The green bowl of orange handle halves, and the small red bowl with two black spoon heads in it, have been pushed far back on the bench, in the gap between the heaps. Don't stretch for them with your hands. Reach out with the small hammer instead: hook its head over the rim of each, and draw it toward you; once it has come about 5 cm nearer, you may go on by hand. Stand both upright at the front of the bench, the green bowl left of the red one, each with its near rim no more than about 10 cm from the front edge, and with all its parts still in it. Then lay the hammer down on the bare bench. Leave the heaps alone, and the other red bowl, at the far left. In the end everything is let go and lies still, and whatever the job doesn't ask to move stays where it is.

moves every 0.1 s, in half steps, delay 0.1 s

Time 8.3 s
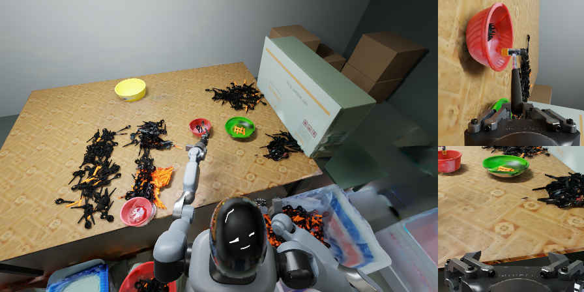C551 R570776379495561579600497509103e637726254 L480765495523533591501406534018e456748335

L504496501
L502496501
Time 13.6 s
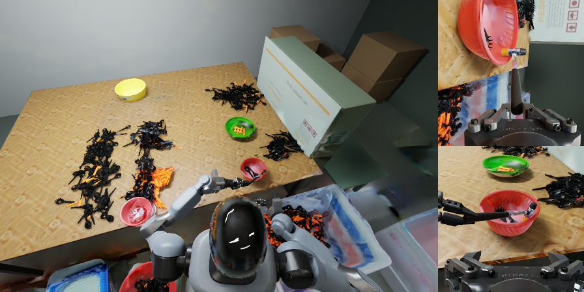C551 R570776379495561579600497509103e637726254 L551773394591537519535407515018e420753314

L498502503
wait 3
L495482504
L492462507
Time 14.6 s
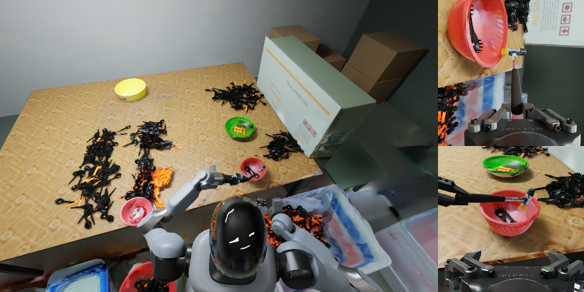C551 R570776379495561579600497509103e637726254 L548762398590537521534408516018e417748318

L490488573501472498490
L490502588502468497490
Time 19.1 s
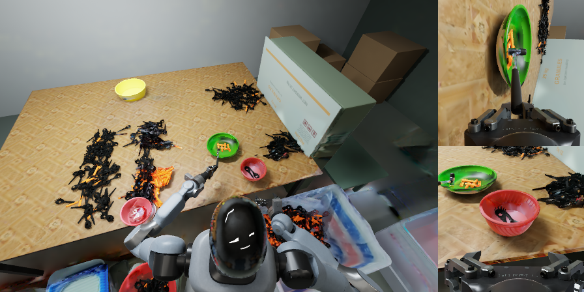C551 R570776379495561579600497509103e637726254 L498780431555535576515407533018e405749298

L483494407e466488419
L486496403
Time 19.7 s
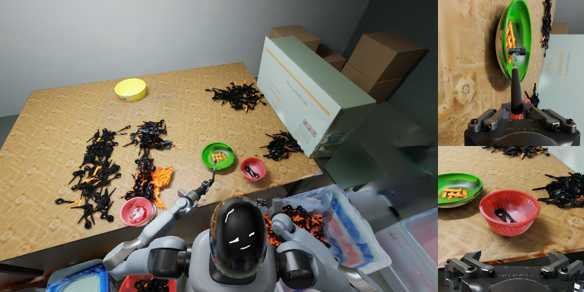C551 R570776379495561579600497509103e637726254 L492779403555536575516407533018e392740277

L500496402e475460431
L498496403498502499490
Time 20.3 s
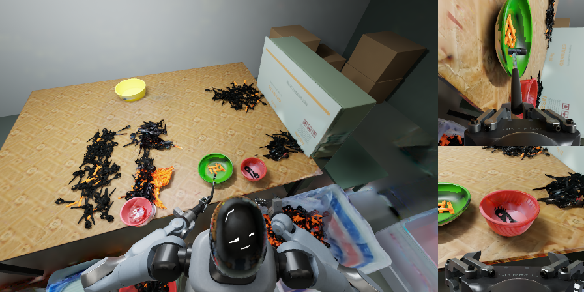C551 R570776379495561579600497509103e637726254 L491779374557537574517407534018e383725260

L505498434e492468464
L504498452
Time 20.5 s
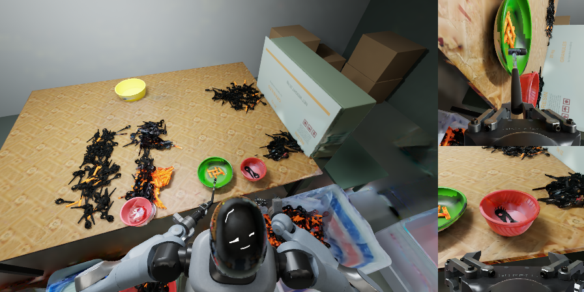C551 R570776379495561579600497509103e637726254 L492779366557537573517407534018e382720257

L501498478
L500498493
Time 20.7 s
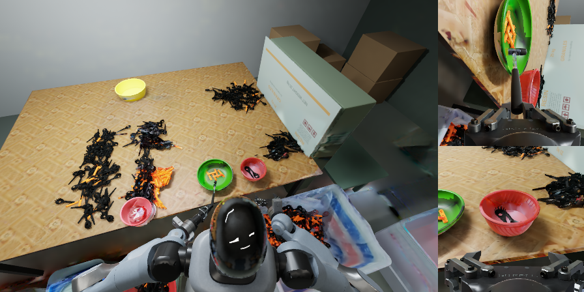C551 R570776379495561579600497509103e637726254 L492779362557537573517408534018e381718255

hold
hold
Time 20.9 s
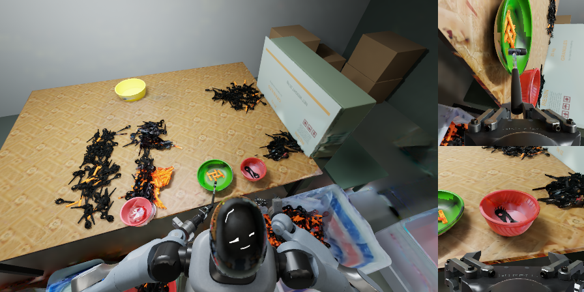C551 R570776379495561579600497509103e637726254 L492779362557537573517408534018e381718255

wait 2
L501476506
L502456511
L500432520500500503490
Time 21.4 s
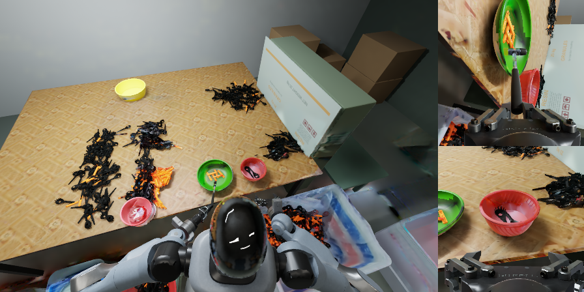C551 R570776379495561579600497509103e637726254 L492776362557538573517408535018e380716256

L499422524501502506490
L482448544509504532490
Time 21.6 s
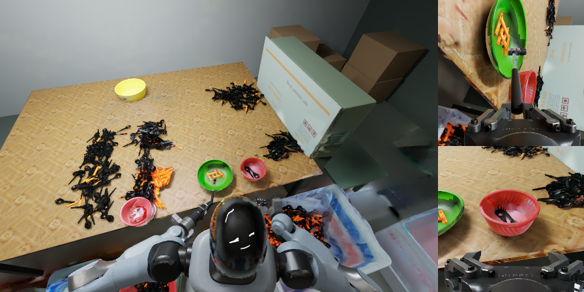C551 R570776379495561579600497509103e637726254 L491770364556539573518408535018e379714258

L464484560515504557490e500522550
L449512570516504568490e511548551
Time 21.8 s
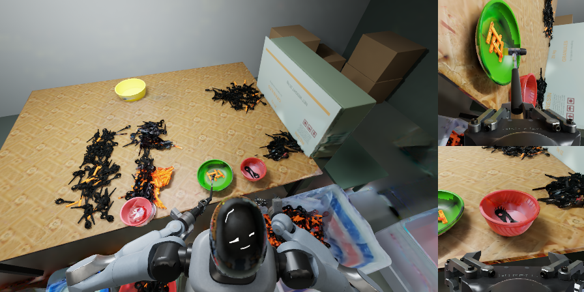C551 R570776379495561579600497509103e637726254 L488767369551545573533411532018e377713263

L445524572517504571490
L435540571515504572490
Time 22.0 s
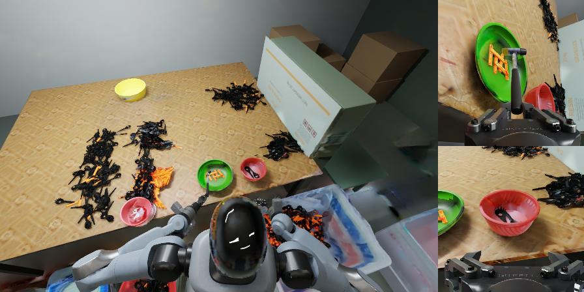C551 R570776379495561579600497509103e637726254 L483769376539553575556421526018e379718268

L430546572514504571490
L419556574514504571490
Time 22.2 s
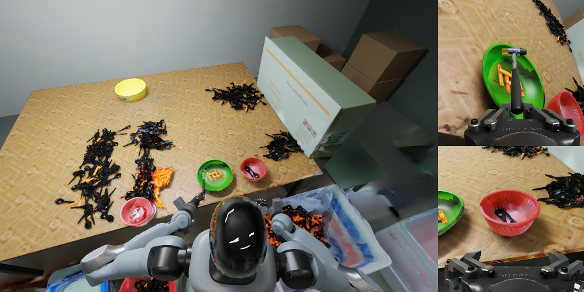C551 R570776379495561579600497509103e637726254 L476773383526557578575438521018e381724274

L412560576515504572490
L407570572512502570490e529544527
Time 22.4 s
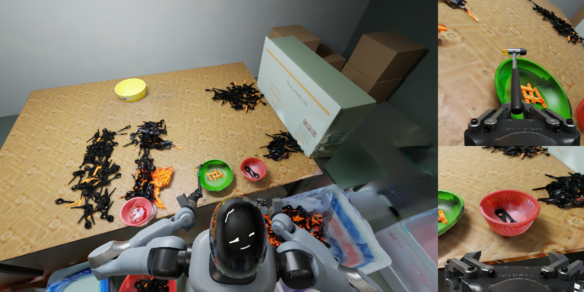C551 R570776379495561579600497509103e637726254 L468778390512557581590458516018e384729278

L408576568510502566490e529542522
L425592549508500549490
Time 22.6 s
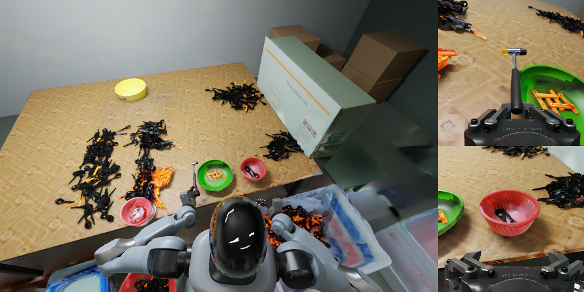C551 R570776379495561579600497509103e637726254 L459784398500555584597481512018e386733281

L442604533506498532490
L469598514501498516490
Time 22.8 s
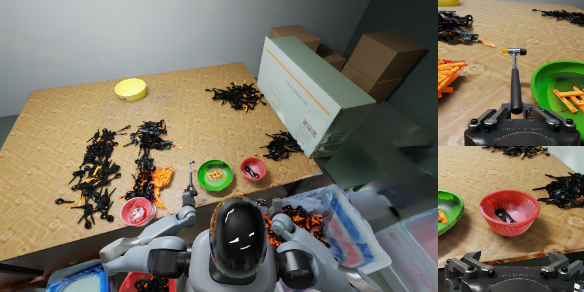C551 R570776379495561579600497509103e637726254 L453793402492551586599496512018e389736282

L481584505498498506490
L492558501
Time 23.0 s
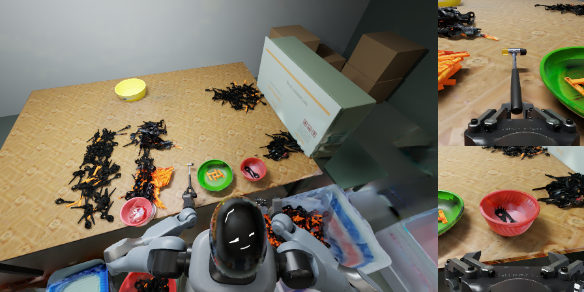C551 R570776379495561579600497509103e637726254 L450802403490551586599499512018e391739282

L493542500e516520492
L496520502e512514491
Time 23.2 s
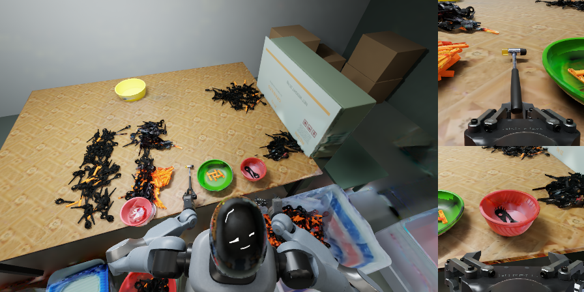C551 R570776379495561579600497509103e637726254 L450807403490551585599500512018e393741282

L494508501
L494498501
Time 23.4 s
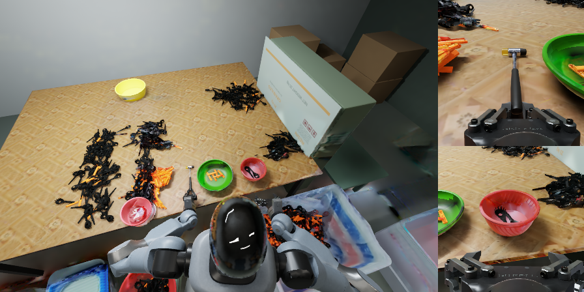C551 R570776379495561579600497509103e637726254 L450809403490551585599500512018e394742281

hold
hold
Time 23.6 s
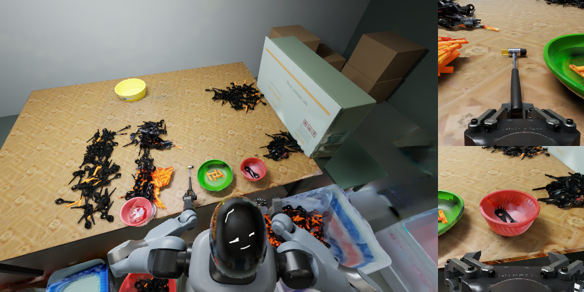C551 R570776379495561579600497509103e637726254 L450809403489551585599500512018e394742281

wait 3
L499498502502500501540
L499496502502500501540
L499484494500500500536
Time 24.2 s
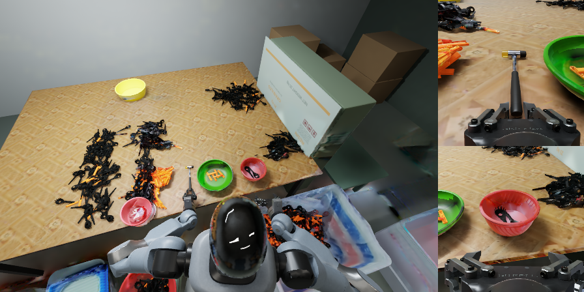C551 R570776379495561579600497509103e637726254 L449808404489550586599500512033e394742281

L503468490498500499516
L505440481498500499505
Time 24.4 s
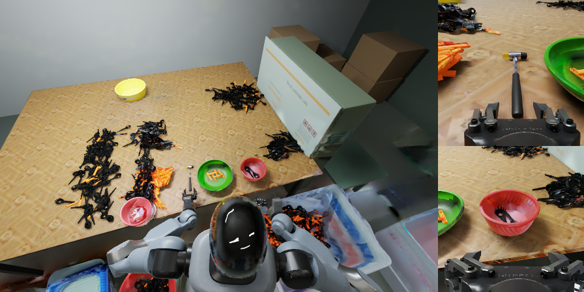C551 R570776379495561579600497509103e637726254 L449806403489550586599501513057e393741281

L508420473
L513414467
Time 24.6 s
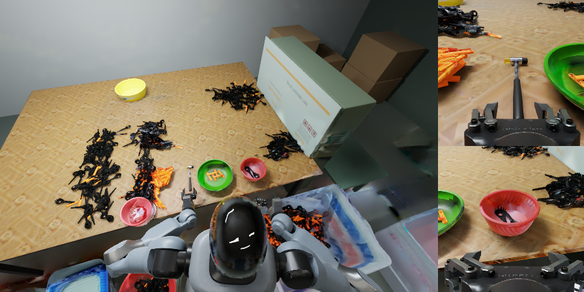C551 R570776379495561579600497509103e637726254 L449800401488551585599501513059e391738280

L518418461
L514440465e487482480
